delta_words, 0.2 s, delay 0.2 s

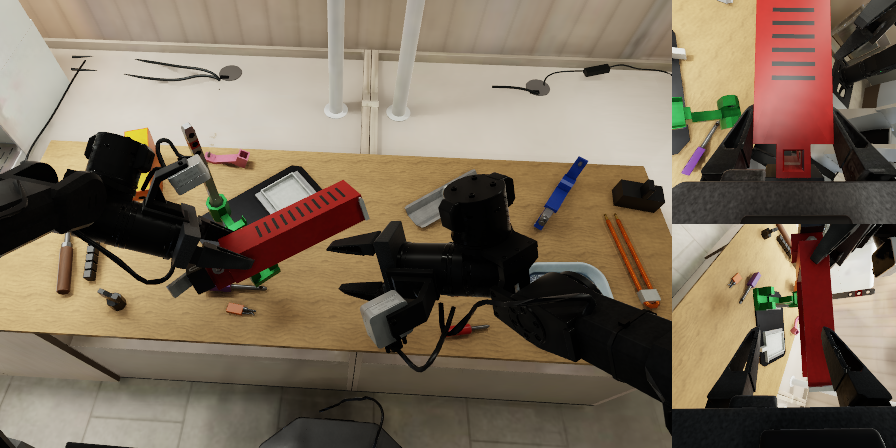R 9 499 247, -86 44 26, -28 -83 49, 55. L -125 516 282, 85 53 1, 34 -53 -78, 64. Camera 774, 0 85 53, 100 0 0

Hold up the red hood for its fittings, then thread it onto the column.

R left 28 down 6 away 6 tipaway 1 ccw 1 open 1 L right 6 down 14 near 5 cw 1 close 11
